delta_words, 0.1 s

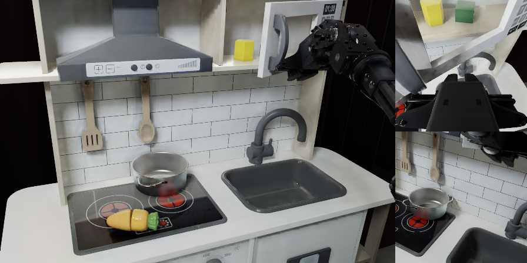R 179 145 631, -14 52 84, 99 -1 17, 8. Camera 410, 1 38 92, 100 -3 0

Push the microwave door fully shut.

R left 22 up 5 away 22 tipaway 2 ccw 4 tipleft 1 close 2
